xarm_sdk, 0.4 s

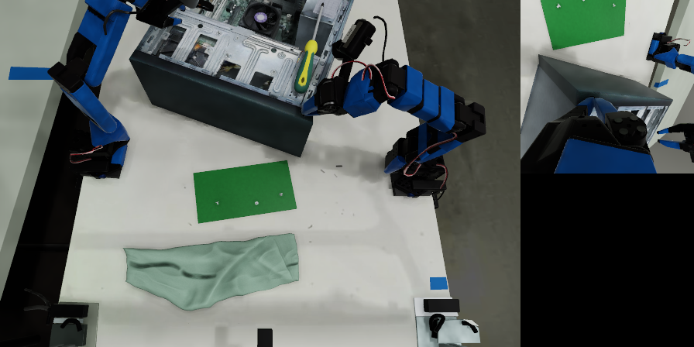R 35 -65 183, 8 65 -76, -15 76 63, 0. L 217 160 201, 50 -34 -80, -76 27 -59, 16. Camera -266 5 678, 34 -2 -94, 5 -100 4
right.set_servo_cartesian([34.9, -65.4, 183.0, 140.2, 9.1, -176.4])
right.set_gripper_position(0)
left.set_servo_cartesian([217.0, 160.2, 200.6, -143.7, -7.3, -114.5])
left.set_gripper_position(120)

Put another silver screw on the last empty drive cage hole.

right.set_servo_cartesian([37.7, -66.0, 175.2, 140.3, 9.2, -176.3])
left.set_servo_cartesian([169.5, 135.0, 206.8, -143.3, -10.8, -119.9])
left.set_gripper_position(129)
